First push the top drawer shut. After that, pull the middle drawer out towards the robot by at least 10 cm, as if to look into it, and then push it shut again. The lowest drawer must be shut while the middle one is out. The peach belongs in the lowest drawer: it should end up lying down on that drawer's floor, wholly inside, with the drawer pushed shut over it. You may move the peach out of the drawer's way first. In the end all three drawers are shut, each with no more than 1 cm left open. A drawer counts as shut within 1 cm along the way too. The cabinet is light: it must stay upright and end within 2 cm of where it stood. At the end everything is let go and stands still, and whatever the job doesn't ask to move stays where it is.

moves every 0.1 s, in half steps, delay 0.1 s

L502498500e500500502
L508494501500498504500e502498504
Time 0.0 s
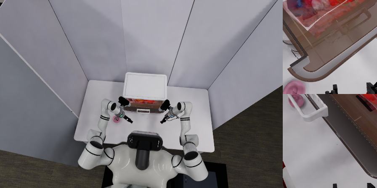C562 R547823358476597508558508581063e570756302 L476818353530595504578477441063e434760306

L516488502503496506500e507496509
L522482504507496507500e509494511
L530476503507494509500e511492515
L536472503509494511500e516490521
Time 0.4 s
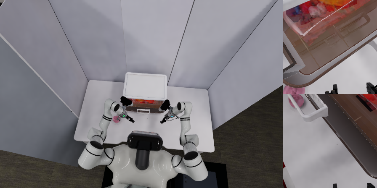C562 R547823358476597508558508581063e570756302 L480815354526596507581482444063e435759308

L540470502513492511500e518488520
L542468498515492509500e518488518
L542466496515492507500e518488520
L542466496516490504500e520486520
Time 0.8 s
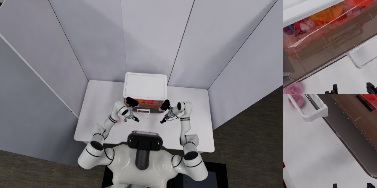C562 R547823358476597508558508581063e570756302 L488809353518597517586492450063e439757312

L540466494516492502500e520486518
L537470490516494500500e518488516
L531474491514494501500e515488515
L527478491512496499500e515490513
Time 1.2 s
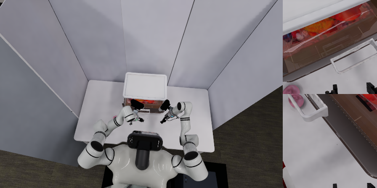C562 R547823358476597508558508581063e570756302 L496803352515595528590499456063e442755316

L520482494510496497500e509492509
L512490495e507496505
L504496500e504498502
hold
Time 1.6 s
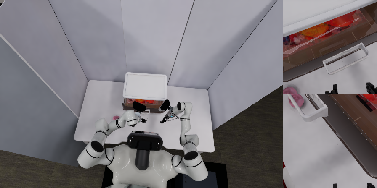C562 R547823358476597508558508581063e570756302 L499800351516593534591500458063e444753317

hold
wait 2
R499500494502500500469 L499504510500500500460
R499502488502498500469 L498508518500498500460
R496504482502498500479 L496510524500498500460
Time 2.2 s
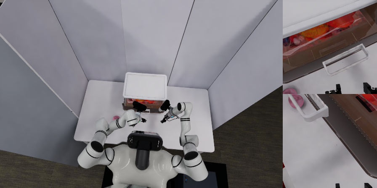C562 R546823358476597509558507581044e571757301 L500800352516593534591500458041e444753318

R497502484502498500495e518508482 L496512524502498500469e476476524
R497504486508494499500e526510473 L498510524500498500481e475472529
R501502492514490499500 L496506526
R499502488516488500500 L500502526
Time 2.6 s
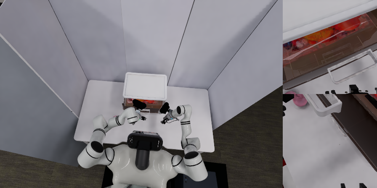C562 R546823355477596512555503583032e573759296 L499802356515593534591500459000e441750321

R495502488520488502500 L500500526
R495504488520488500500e533514445 L500500526
R495506488520488500500e541508448 L501498530e492480519
R503502492520486500500 L501498530e492478519
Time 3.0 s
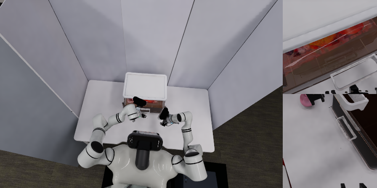C562 R544823353474594523546491588032e577763286 L499803361515593533591500459000e440748323

R501504490520486500500 L501498530
R497502490520488500500 L501498528
R497504490520488500500e531498447 L501496530
R495502492520488500500e538494450 L501496530
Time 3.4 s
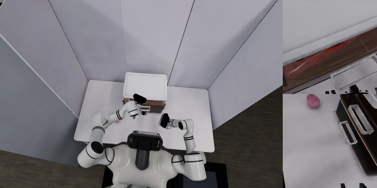C562 R543823352471589535537477590032e581764275 L500803366515593533591500459000e440745325

R503502492520488498500 L501498530
R499502494520486498500 L501498530
R497504494520488500500 L501496530
R497504494520488500500e524488452 L501496528
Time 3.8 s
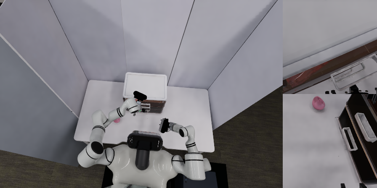C562 R542823351467583545527463589032e585763265 L500803372515593533591500459000e440743327

R499504492520488500500e526484455 L501496528
R503502494520486498500 L500496524
R499502494520488500500 L502496522
R500504496520488500500 L501498516
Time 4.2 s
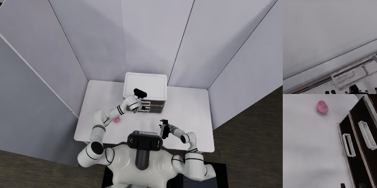C562 R540823350462575554517449584032e589761256 L500803376515593533591500459000e441741328

R501504494518488500500 L501498508
R504504496516488500500 L500492498502500500540
R504504498514490501500 L499488492502500500540
R504502498512494499500 L497490492502500500540
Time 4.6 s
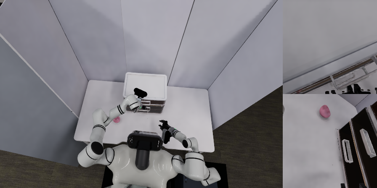C562 R540824350456567560510437577032e594758251 L501802376515593534591500459019e442741328

R504502498512494499500 L495492492500498500534
R502502498512492501500 L495490492500498500521
R506504499510494501500 L497490492500500500510
R504502502508494499500 L497492494
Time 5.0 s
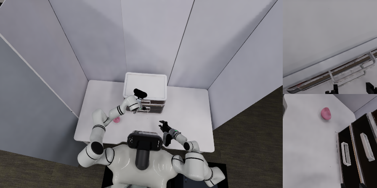C562 R540824349453562563505431572032e598754251 L500800374515593534591500459061e441741328

L497494494
L499494492
L499494492
L499494494
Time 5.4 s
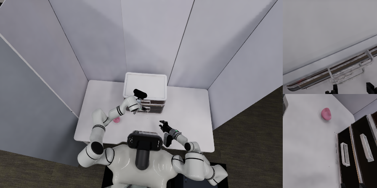C562 R540824350452560564504429570032e601752253 L500799373515593534591500459062e441741328

L499496494
L500496496
L500496496
L500496496
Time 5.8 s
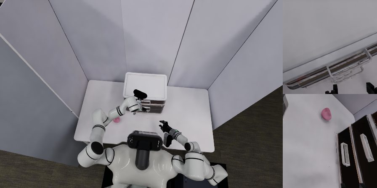C562 R540824349452560564504429570032e601752253 L500798372515593534591500459062e441741328

L500496496
L500496496
L500496496
L498496496
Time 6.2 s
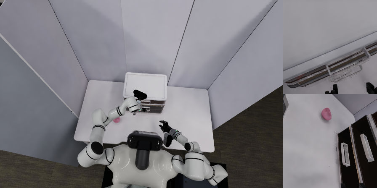C562 R540824349452560564504429570032e601752253 L500798371515593534591500459062e441741328

L498496496
L498496498
L500496498
L500496496
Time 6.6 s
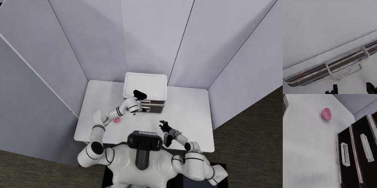C562 R540824349452560564504429570032e601752253 L500797370515593534591500459062e441741328

L500496496
hold
hold
hold
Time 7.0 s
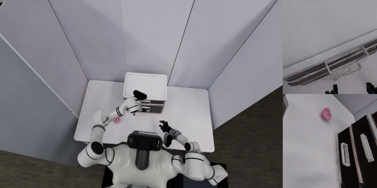C562 R540824349452560564504429570032e601752253 L500797370515593534591500459062e440741328

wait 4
L494508503500496500500e498504496
L477530510500484498500e485518487
L452560521497472494500e469534473
L426590521495460494500e458546458
L401612515495452494500e451552444
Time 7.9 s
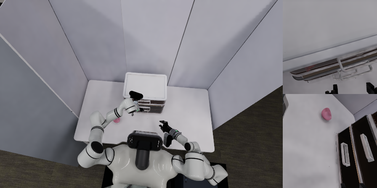C562 R540824349452560564504429570032e601752253 L493805373513593535596497474062e436746324

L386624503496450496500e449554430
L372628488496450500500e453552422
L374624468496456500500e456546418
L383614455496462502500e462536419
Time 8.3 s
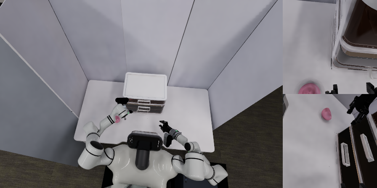C562 R540824349452560564504429570032e601752253 L469830373502593536599494510062e426756310

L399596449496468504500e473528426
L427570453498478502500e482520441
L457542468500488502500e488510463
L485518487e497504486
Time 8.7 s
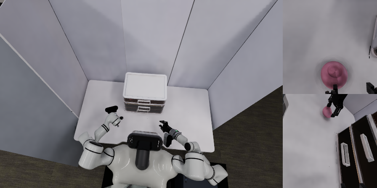C562 R540824349452560564504429570032e601752253 L450847364493594533595496531062e421761297

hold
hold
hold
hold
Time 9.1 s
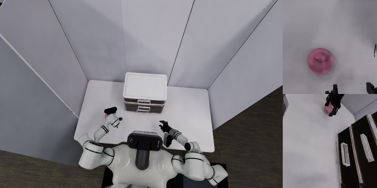C562 R540824349452560564504429570032e601752253 L449848363493594534595496531062e420761296

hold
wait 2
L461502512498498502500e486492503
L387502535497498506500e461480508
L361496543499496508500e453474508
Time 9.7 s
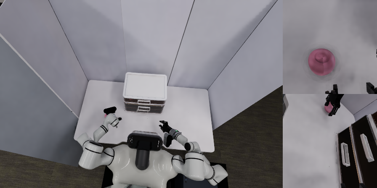C562 R540824349452560564504429570032e601752253 L443849364492594533595498531062e419761296

L422494523500494504500e474486504
L486498505
L504500502
hold
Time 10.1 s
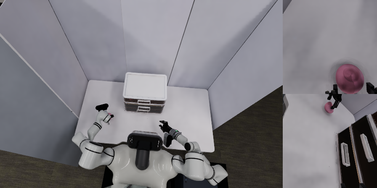C562 R540824349452560564504429570032e601752253 L430848369488594532594501533062e414758297

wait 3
L501508506
L499516514
L500520516
L501520514
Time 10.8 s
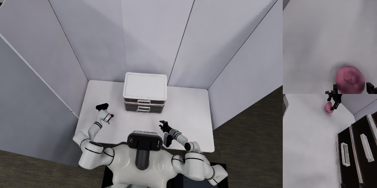C562 R540824349452560564504429570032e601752253 L429851370488594532594501533062e415758298

L501520508
L502520504
L502520502
L500518500
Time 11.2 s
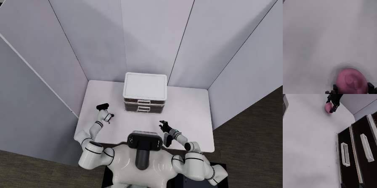C562 R540824349452560564504429570032e601752253 L430855372489594532594500533062e417758300

L498518500
L500520498
L500512498
L500504498
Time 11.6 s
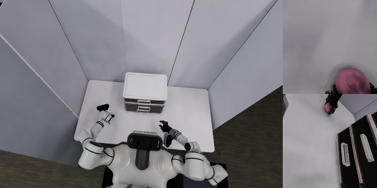C562 R540824349452560564504429570032e601752253 L430858372489594532594500533062e419759301

L498500500500500500490
L498500500500500500490
L498500498500500500494
L498500498
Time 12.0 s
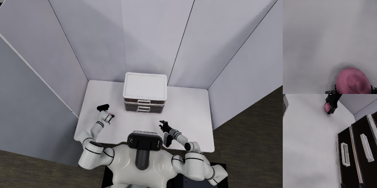C562 R540824349452560564504429570032e601752253 L430858372489594532594500533055e419759301

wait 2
L500490500
L500480500
L500476500
L498476500
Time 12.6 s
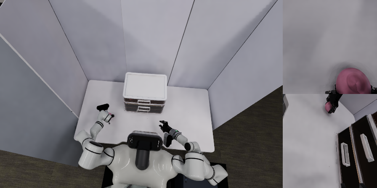C562 R540824349452560564504429570032e601752253 L430856372489594532595500533055e418758300

L498476500
L498476502
L498476500
L498474500
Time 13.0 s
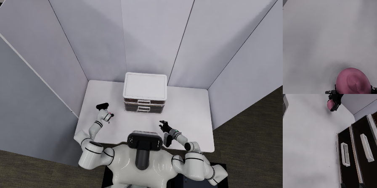C562 R540824349452560564504429570032e601752253 L430851372489594532595500533055e416758300

L498474500
L500476502
L500486502
L498494502
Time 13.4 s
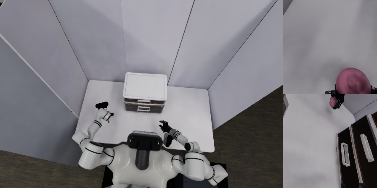C562 R540824349452560564504429570032e601752253 L430847372489594532595500533055e414757300

hold
hold
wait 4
L508496499502506500500e496500496
L530486497504524500500e487498491
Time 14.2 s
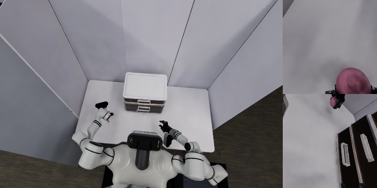C562 R540824349452560564504429570032e601752253 L430846372489594532595500532055e413756299

L557474489504546502500e479494488
L582464474504562502500e472490485
L598460453504574502500e468488481
L606460428504578502500e466486477
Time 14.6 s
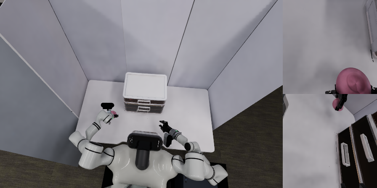C562 R540824349452560564504429570032e601752253 L444839369502593538600500495055e409755297

L604462410504576500500e468486475
L589466403502568498500e472486477
L568472415500552498500e476488482
L539482444500532498500e487492489
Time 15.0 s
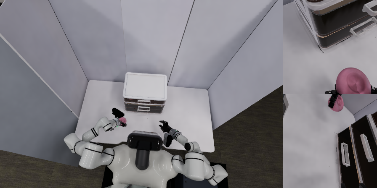C562 R540824349452560564504429570032e601752253 L464831351522592534584500446055e403752292

L514494477500512500500e493496495
L499502494
hold
hold
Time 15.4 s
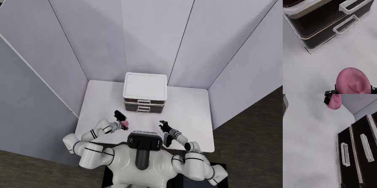C562 R540824349452560564504429570032e601752253 L467830346525592532579500438055e402752291

hold
R498500502e496502500
R489500507e492508505
R475500516e485516513
R462500526504498500500e478522522
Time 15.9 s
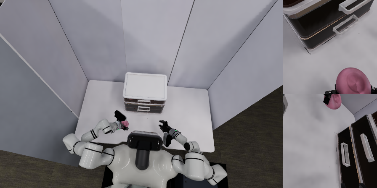C562 R539824350452560564504429570032e600753254 L467830346525592532579500438055e402752291

R453498533506496499500e472526527
R443498535e467528531
R437494540506498499500e461528534
R436488542508498499500e459528534
